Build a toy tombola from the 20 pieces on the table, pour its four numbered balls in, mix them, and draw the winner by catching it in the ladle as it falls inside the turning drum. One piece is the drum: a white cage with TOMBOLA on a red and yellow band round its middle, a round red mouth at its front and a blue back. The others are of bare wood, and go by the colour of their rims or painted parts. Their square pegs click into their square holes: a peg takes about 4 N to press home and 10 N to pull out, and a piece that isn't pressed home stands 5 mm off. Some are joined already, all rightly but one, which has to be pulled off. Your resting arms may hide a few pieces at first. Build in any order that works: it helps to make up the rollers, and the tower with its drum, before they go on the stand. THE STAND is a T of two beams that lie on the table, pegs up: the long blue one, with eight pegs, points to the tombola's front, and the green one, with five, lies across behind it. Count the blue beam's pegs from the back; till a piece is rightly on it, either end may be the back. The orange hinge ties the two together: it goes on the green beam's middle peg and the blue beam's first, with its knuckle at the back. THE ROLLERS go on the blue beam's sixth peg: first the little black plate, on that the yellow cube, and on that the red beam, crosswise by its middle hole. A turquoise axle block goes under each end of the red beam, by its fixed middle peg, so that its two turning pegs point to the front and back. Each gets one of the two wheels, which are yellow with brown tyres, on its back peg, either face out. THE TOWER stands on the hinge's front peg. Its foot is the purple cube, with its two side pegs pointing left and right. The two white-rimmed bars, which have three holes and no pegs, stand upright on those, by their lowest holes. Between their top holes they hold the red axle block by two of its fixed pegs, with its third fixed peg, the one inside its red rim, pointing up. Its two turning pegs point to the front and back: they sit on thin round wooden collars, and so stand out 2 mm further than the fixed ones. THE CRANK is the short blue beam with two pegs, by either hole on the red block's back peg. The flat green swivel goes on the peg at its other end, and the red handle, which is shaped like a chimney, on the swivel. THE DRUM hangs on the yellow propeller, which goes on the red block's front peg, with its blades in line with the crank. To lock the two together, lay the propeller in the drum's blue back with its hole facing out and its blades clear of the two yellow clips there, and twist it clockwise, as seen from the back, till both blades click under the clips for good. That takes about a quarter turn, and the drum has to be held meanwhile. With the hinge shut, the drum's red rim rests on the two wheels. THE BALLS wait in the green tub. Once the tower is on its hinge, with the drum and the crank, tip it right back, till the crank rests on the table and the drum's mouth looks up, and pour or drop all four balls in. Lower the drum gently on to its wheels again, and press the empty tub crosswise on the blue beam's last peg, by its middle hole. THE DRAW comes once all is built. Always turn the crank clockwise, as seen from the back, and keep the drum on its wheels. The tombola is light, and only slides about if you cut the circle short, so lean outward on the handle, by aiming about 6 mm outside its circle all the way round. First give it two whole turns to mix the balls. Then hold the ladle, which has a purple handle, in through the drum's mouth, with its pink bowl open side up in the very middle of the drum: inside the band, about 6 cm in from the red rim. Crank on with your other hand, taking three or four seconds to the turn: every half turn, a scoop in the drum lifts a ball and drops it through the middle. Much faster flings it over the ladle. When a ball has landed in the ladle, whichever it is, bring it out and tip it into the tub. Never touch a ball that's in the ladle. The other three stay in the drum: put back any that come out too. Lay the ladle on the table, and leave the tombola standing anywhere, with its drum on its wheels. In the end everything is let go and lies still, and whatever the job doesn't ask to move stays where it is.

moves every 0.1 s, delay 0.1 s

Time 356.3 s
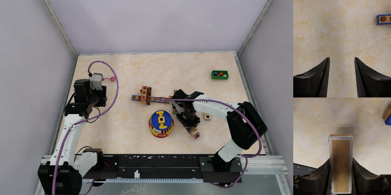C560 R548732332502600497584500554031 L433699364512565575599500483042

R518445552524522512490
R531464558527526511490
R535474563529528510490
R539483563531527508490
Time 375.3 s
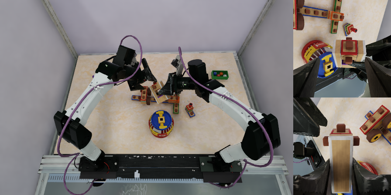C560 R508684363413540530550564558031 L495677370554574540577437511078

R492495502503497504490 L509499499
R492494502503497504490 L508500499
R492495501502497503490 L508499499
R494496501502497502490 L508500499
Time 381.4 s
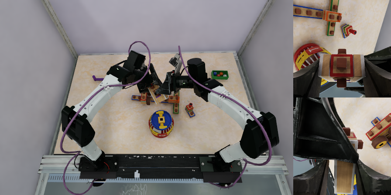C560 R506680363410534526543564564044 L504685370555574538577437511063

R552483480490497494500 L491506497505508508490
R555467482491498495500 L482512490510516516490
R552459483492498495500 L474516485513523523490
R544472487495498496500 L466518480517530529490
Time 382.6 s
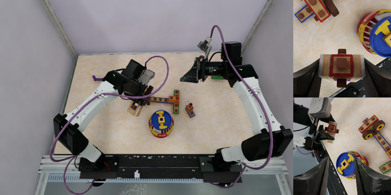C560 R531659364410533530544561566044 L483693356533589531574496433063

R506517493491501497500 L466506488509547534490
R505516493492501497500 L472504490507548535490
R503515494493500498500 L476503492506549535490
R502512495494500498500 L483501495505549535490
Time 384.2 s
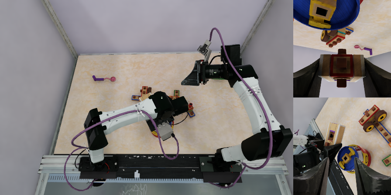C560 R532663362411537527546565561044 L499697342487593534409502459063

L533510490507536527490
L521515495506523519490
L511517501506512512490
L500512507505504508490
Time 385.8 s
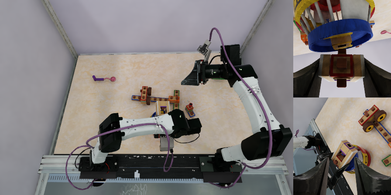C560 R532663363411537527546565561044 L510705337479586546402480492063

L498499501
hold
hold
L502499500
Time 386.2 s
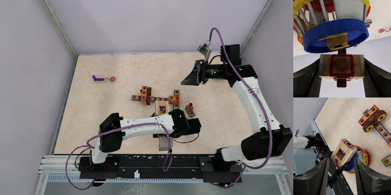C560 R532663363411537527546565561044 L509705338476586546403477492063

L502499499
L502499499
L502499499
L502499499
L502499500
L502499500
L502501499499501498490
L502504499499502498490
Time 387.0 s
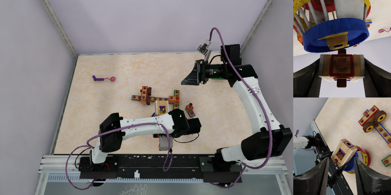C560 R532663363411537527546565561044 L509705338477586546403478492063

L502506499499502498490
L502507499
L501508498
L501507498
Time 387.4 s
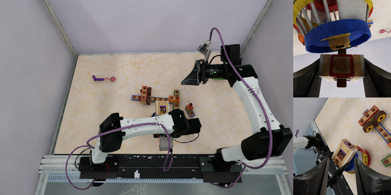C560 R532663363411537527546565561044 L510706338477586546403479492063

L500507498
L500506498
L500506498
L500504498
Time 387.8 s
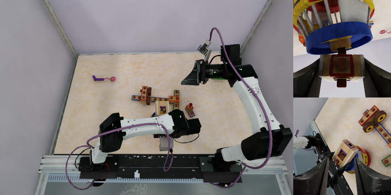C560 R532663363411537527546565561044 L510706338478586546403479492063

L500504498
L500503498
L500503498
L500503497
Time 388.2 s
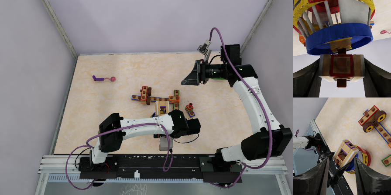C560 R532663363411537527546565561044 L510707338479586546402480492063

L500503498
L500503498
L500503498
L499503498
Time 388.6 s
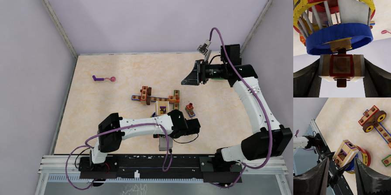C560 R532663363411537527546565561044 L510707338479586546402480493063

L499502498
L499502498
L499502499
L499502499
L500502499
L500502499
L500502499
L499502499
L499502499
L500502499
hold
L500502498
L501502497498500500490
L502502496
L503503495
L503503495
L503504495
L502504497497499499490
L502505497496499498490
L502505497496499498490
L503505496496499498490
L503505495496499498490
L503505495496499498490
L503505495496499498490
L503505496496499498490
L503505496496499498490
L503505496496499498490
L503505496496499498490
L503505496496500498490
L503505496496499498490
L503505496496499498490
L503505496496500498490
L504503494497500499490
L505501492498501501490
L505501492
L504501493
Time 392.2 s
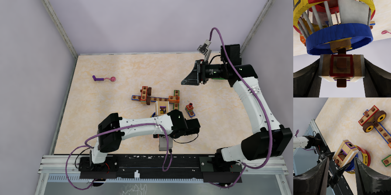C560 R532663363411537527546565561044 L510707338479586546402480493063

L503501495
L503501495
L504502495
L504502495
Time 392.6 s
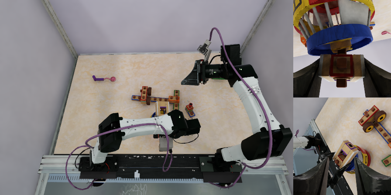C560 R532663363411537527546565561044 L510707337479587546402480493063

L503502496
L503502497
L503502498
L503502498
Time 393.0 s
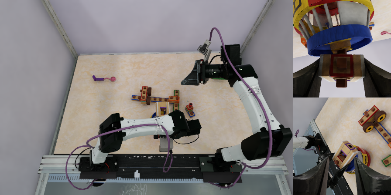C560 R532663363411537527546565561044 L510707337478587545402479493063

L503502498
L503502498
L503502498
L503502498
L503502498
L503502498
L503502498
L503502498
L503502498
L504501498499502499490
L505500499499503500490
L505501499499503500490
L506501500
L505501500498503498490
L505502500497502496490
L505502500496502495490
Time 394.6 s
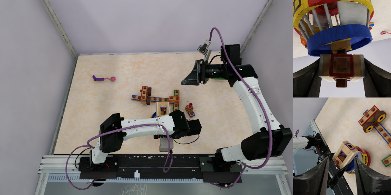C560 R532663363411537527546565561044 L510707337478586545403478493063

L505503500495502493490
L504503499495502494490
L504503499495502494490
L504503499495501495490
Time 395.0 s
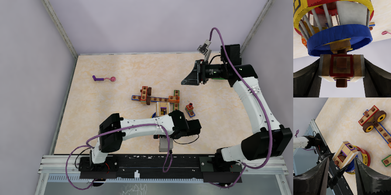C560 R532663363411537527546565561044 L510707336479587544402479495063

L503503500496501495490
L503503500496501495490
L503503499496501495490
L503503499496501495490
L503503499496501495490
L503503499496501495490
L503503499496501496490
L503503499496501496490
L503503499496501496490
L503503499496501496490
L502500500498501498490
L500498500500502501490
L502498501499506502490
L504498502498509501490
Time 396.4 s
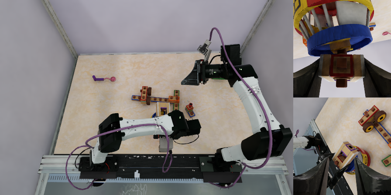C560 R532663363411537527546565561044 L510707336479587544402479496063

L504498502497513502490
L505498502497515501490
L504498502497516501490
L503498502496516500490
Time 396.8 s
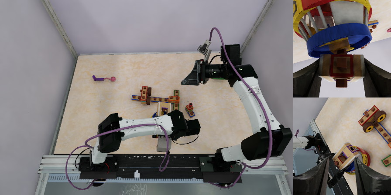C560 R532663363411537527546565561044 L510707336479587544403475505063

L502498502497513499490
L501498503497511499490
L500499503498506498490
L500499503499503498490
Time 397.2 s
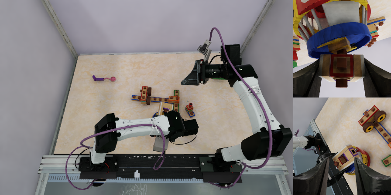C560 R532663363411537527546565561044 L511707335482588544405473516063

L499499502499501497490
L499499502499501497490
L499499502499501497490
L499499503499501497490
L499499503499501497490
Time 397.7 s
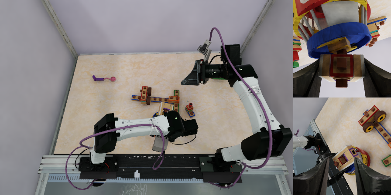C560 R532663363411537527546565561044 L511707335483588544405473517063

L500499502
L500499502
L500499502
L499499502
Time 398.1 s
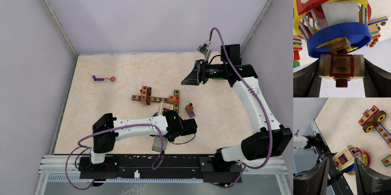C560 R532663363411537527546565561044 L511707335485589544405475518063

L499499502
L499499502
L499499502
L499499502
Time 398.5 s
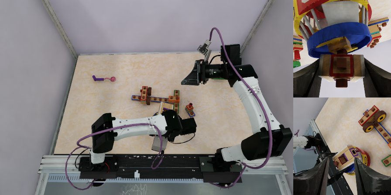C560 R532663363411537527546565561044 L511707335486589543405476519063

L502502498500500501490
L505506494499500501490
L507508493496500498490
L510510492494501496490
L510510494493500494490
L511510494492501493490
L510510495491501491490
L508510496491500491490
L506511494491500492490
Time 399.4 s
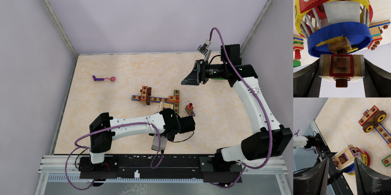C560 R532663363411537527546565561044 L511707336491592539404482520063

L503512492490500495490
L504512492492500496490
L505512493493500497490
L503510495496500498490
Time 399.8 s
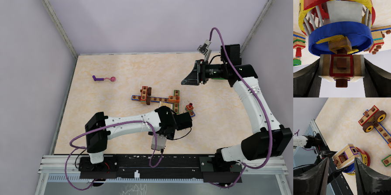C560 R532663363411537527546565561044 L511707336495593536403487519063

L501508497497500500490
L501508497
L501508497
L501508497
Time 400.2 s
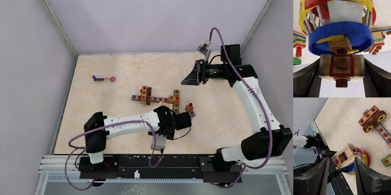C560 R532663363411537527546564561044 L511707336496593535402489519063

L501508497
L501508497
L501508497
L501508497
L501508497
L501508497
L501508497
L501508497
L501508497
L501508497
L498506498498494500490
L495504499498488499490
L493504498499480499490
L493503498501474499490
L493503498502470500490
L493503497503468501490
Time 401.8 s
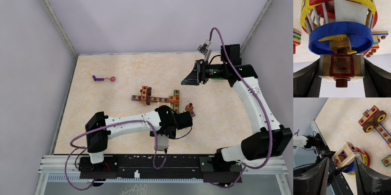C560 R532663363411537527546564561044 L510707336495594534400493505063

L492503498504468501490
L492503498504469502490
L494503498504472502490
L496503499504476503490
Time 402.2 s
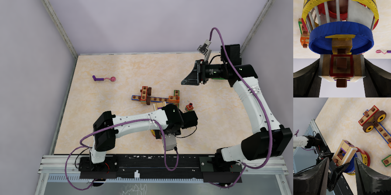C560 R532663363411537527546564561044 L510707336489594532403497477063

L497503499504481503490
L498503500504486503490
L498501500503492504490
L499498500502496504490
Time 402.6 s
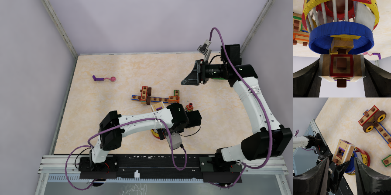C560 R532663363411537527546564561044 L510707336485594531408497462063

L500494501502501504490
L502490501502503504490
L506489502502511503490
L510487503502518502490
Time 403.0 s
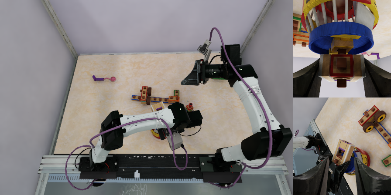C560 R532663363411537527546564561044 L510707336483594530408495462063

L509488504503523501490
L508487506504525500490
L503486508507521499490
L501488507507516499490
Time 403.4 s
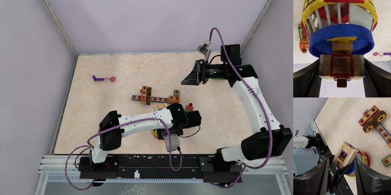C560 R532663363411537527546564561044 L512708335487595528402492480063

L499490507507509499490
L496491506507504501490
L496491506507501501490
L497491506507500501490
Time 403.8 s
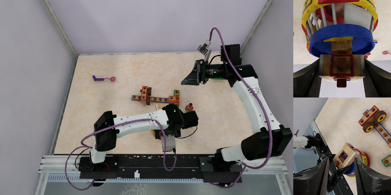C560 R532663363411537527546564561044 L512708334491595529401493489063

L497491506507500501490
L497491506507500502490
L497491506507500502490
L497491506507500502490
L496491507507500502490
L496491506506500502490
L497492506506500501490
L496492506505500501490
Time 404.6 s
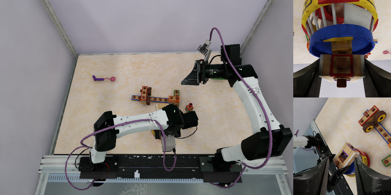C560 R532663363411537527546564561044 L512708335491595529401493490063

L497493505505499501490
L497493504503499500490
L498494503
L498495502
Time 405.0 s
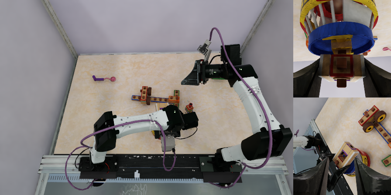C560 R532663363411537527546564561044 L511707335489594533401492490063

L499496502
L499496501
L500496500
L501496500
